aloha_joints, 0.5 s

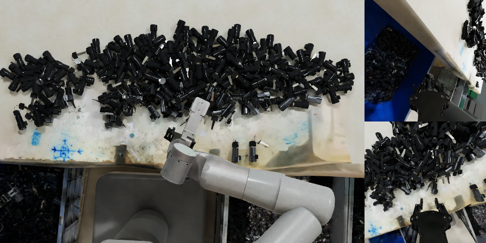R joints 68 45 -90 -121 142 -13 -80, 363 -135 63, 33 -1 -94, -40 -91 -13, 41. L joints -23 106 101 -111 -128 -2 -25, 176 395 -37, 49 -38 -78, 44 -67 60, 18. Camera 299 -151 1292, 8 1 -100, 2 -100 -1
[-0.407, 1.853, 1.755, -1.934, -2.233, -0.042, -0.441, 0.26, 1.184, 0.782, -1.569, -2.113, 2.475, -0.227, -1.388, 0.59]

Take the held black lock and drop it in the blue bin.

[-0.389, 1.694, 1.788, -1.819, -2.258, -0.088, -0.377, 0.00, 1.310, 0.751, -1.702, -2.092, 2.526, -0.283, -1.390, 0.60]
